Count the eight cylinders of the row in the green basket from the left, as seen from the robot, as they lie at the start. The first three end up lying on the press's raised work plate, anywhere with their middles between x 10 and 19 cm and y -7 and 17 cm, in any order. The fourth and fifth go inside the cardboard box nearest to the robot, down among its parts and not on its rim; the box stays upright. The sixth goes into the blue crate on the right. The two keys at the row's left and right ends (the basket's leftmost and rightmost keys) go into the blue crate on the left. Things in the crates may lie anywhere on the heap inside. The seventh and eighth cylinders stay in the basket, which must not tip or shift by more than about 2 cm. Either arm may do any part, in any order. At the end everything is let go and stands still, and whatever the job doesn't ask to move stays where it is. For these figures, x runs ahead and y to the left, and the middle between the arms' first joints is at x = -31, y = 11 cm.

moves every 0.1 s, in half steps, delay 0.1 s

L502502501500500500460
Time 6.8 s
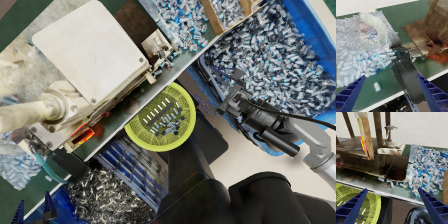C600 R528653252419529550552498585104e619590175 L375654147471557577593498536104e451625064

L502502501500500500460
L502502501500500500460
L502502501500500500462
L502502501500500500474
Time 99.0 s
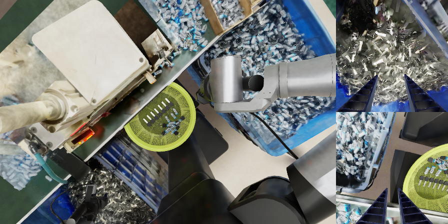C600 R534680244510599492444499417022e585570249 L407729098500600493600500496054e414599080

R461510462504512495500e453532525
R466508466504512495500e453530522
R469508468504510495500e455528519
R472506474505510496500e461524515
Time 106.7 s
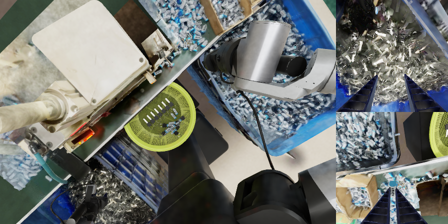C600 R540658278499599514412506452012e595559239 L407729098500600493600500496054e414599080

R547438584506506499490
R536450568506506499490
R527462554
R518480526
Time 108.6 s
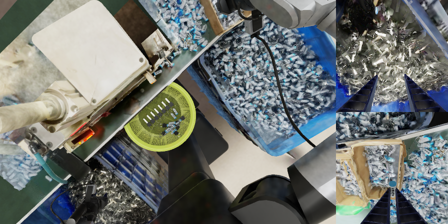C600 R545662316498598518413507451012e585568249 L407729098500600493600500496054e414599080

R520580543500504500490e467562523
R526576532500506500490e473560515
R527568521e480552510
R523552513498504499490e484542505
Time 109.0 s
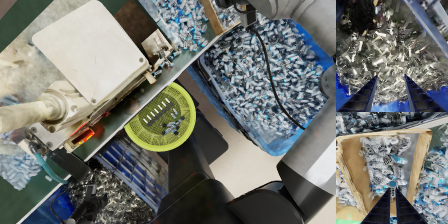C600 R549678324499598518412507453012e578580253 L407729098500600493600500496054e414599080

R517532508e489526504
R508514503e494510501
R503504500
hold
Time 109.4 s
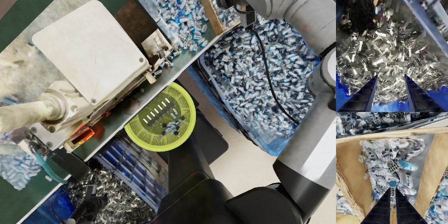C600 R551683325499599517411507455012e576585254 L407729098500600493600500496054e414599080

hold
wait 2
R500502500500500500514
R500502500500500500508
R500500500500500500506
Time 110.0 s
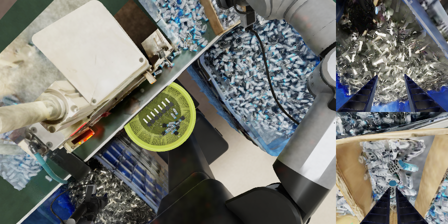C600 R551683325499598517411507454017e576585254 L407729098500600493600500496054e414599080

hold
hold
hold
R502472497
R505446491
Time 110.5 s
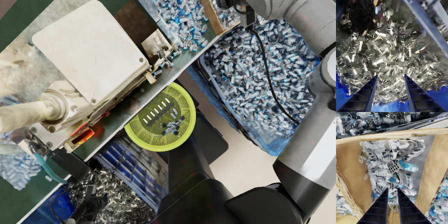C600 R551682325499599517411507454020e577583254 L407729098500600493600500496054e414599080

R502418474500500500535
R494406452500500500535
R485410431502498501523
R480424414499496502505
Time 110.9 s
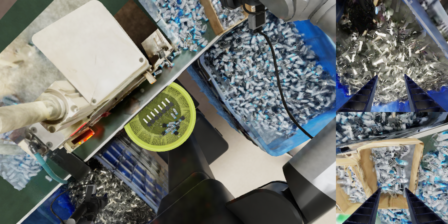C600 R552664316500598518410508456054e586570248 L407729098500600493600500496054e414599080

R482440415
R485444428
R491468460
R494488488
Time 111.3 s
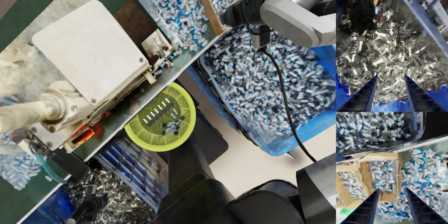C600 R549655303499599516411507455055e592560242 L407729098500600493600500496054e414599080

hold
hold
hold
hold
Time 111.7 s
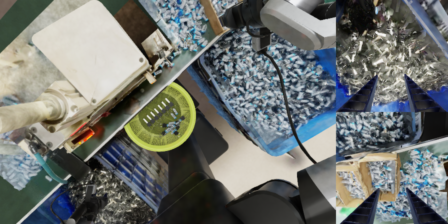C600 R549654302499599516411507454055e593560241 L407729098500600493600500496054e414599080

hold
hold
hold
hold
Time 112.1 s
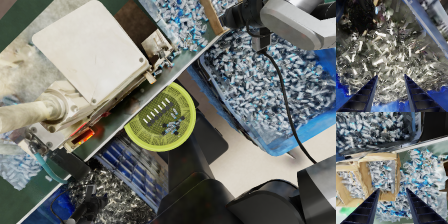C600 R549654302499599516411507454055e593560241 L407729098500600493600500496054e414599080

hold
hold
hold
hold
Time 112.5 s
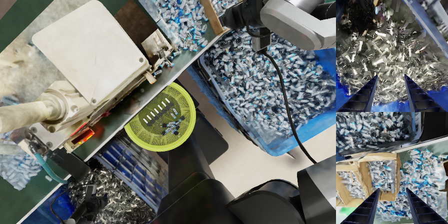C600 R549654302499599516411507454055e593560241 L407729098500600493600500496054e414599080

done
